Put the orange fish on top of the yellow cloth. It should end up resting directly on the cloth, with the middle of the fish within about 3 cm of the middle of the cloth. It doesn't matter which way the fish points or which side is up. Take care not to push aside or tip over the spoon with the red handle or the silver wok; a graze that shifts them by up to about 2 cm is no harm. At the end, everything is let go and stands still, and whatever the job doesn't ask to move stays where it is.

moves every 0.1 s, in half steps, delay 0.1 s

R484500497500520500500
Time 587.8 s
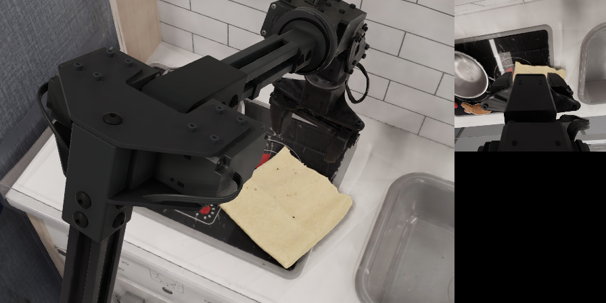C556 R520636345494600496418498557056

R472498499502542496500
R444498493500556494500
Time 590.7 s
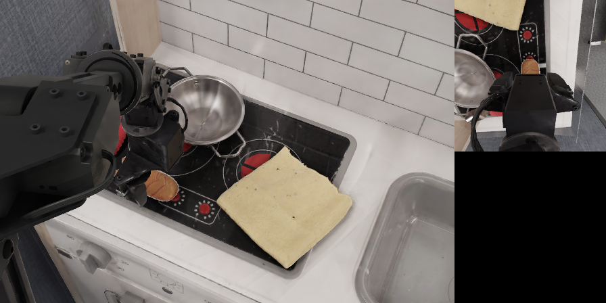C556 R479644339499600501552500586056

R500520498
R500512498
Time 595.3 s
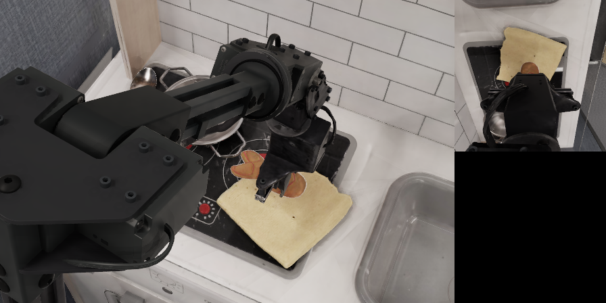C556 R514637333499600500549500587018

R512550493
R500544494
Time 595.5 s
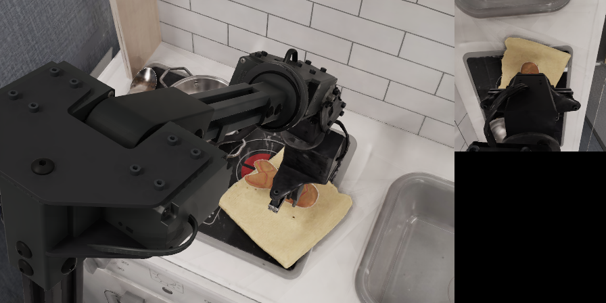C556 R517641333500600501550499587018

R496528496
R496518496
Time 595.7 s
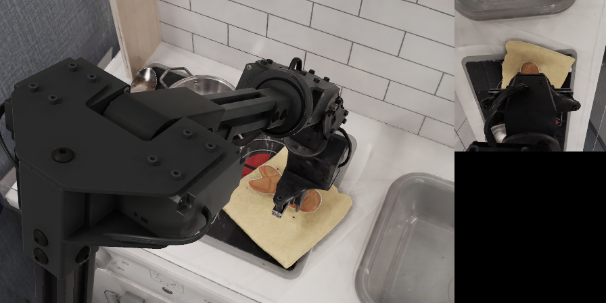C556 R517643333500600501550499587018

R496512498
R496510498
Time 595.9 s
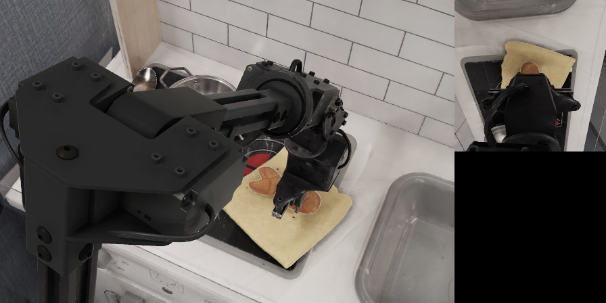C556 R517644333500600501550499587018

R496510498
R496510498
R498508498
R498506498
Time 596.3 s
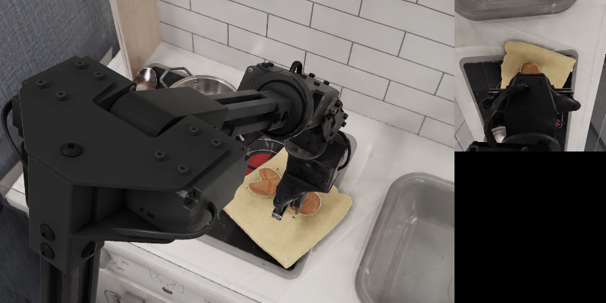C556 R517645333500600501550499587018

R498504498
hold
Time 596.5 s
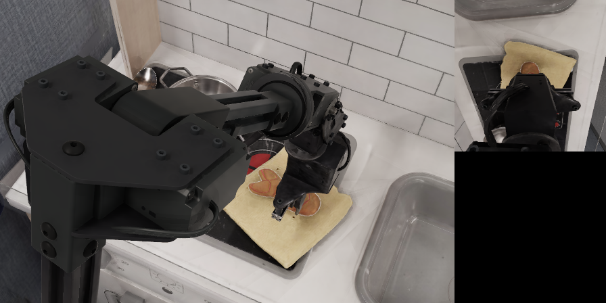C556 R517645333500600501550499587018

hold
hold
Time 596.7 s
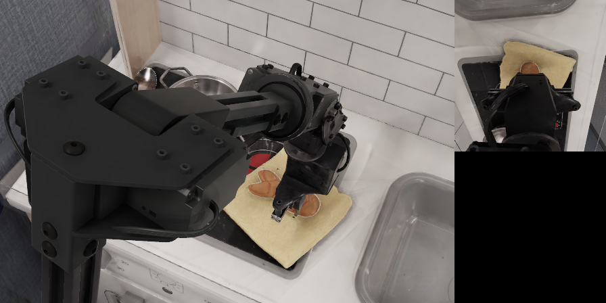C556 R517645333500600501550500587018

hold
R500500500500500500539
R500498500500500500539
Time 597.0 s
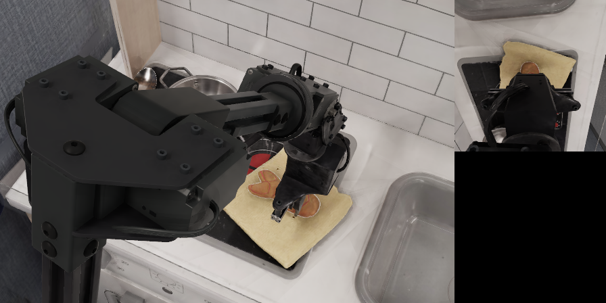C556 R517645333500600501550500587022

R500498500500500500530
R500498500500500500510
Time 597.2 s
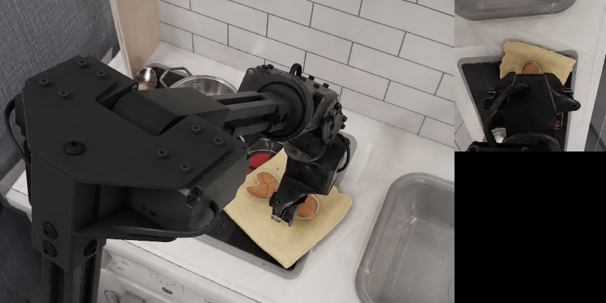C556 R517645333500600501550500587050

R500490500
R500482500
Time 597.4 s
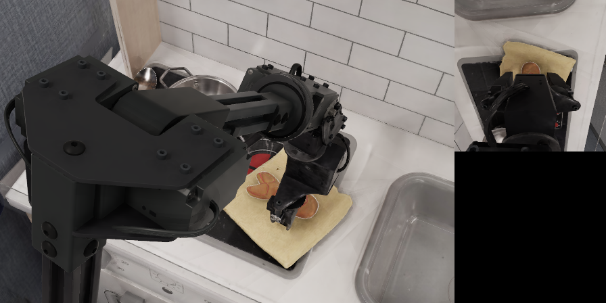C556 R517645333500600500550500587055

R502458502
R502436504
R504430506
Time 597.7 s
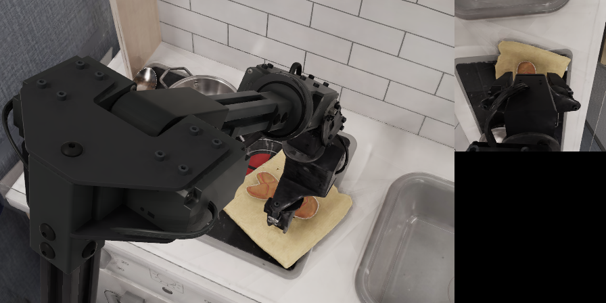C556 R516644331497600497550504587055

R508428510504500496500
R506452508
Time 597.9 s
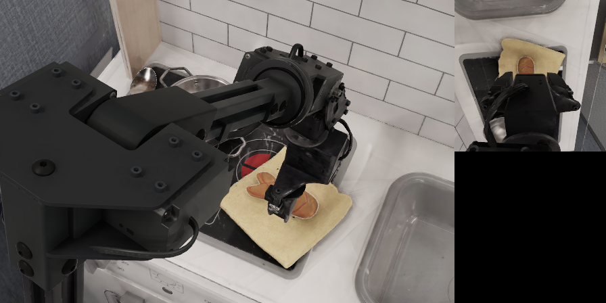C556 R516638332497600497550504587055

R506476506
R504488504
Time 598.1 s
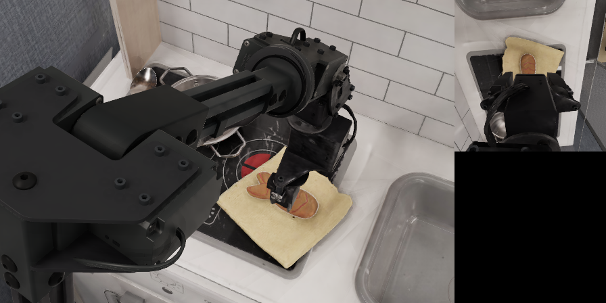C556 R517634332497600498550503587055

R504490504
R502488502
R502488502
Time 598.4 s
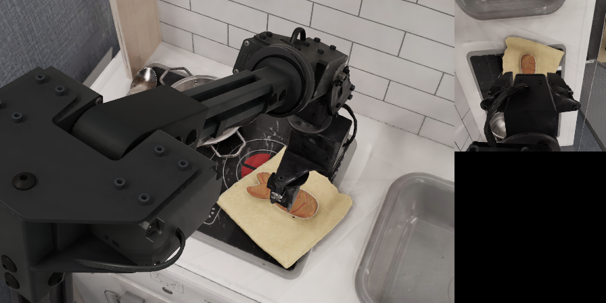C556 R517634332497600498550503587055

R502492502
R502496502
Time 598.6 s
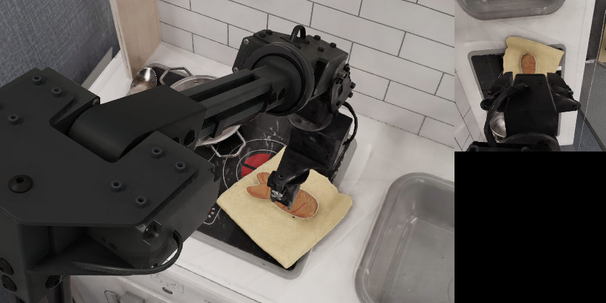C556 R517633333498600498550503587055

hold
hold
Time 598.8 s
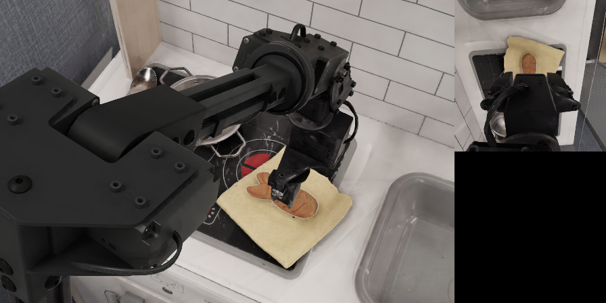C556 R517633333498600499550502587055

hold
hold
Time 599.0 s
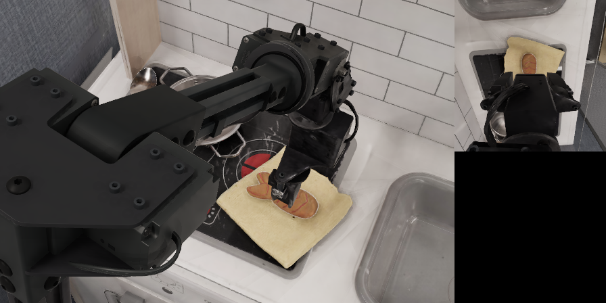C556 R517633333498600499550502587055

hold
hold
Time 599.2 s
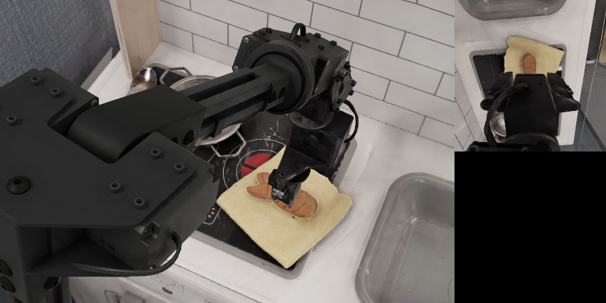C556 R517633333498600499550502587055

hold
hold
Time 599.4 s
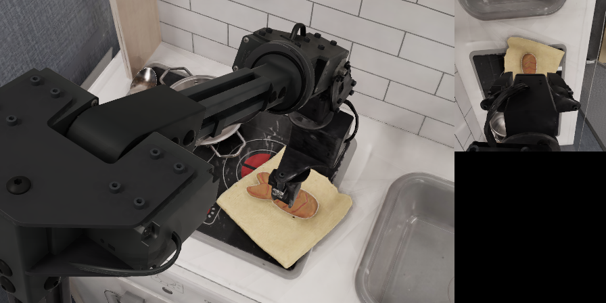C556 R517633333498600499550502587055

hold
hold
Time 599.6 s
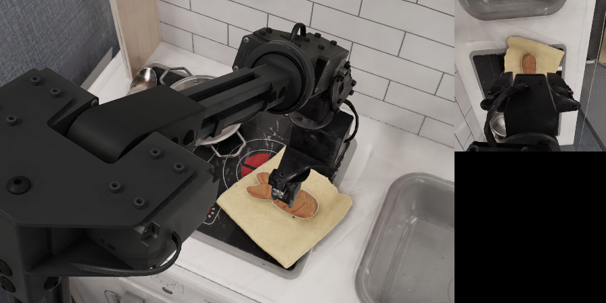C556 R517633333498600499550502587055

hold
hold
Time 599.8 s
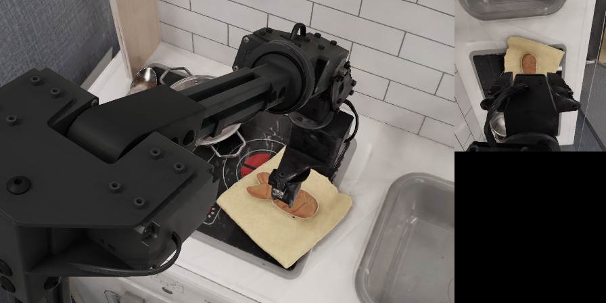C556 R517633333498600499550502587055

done
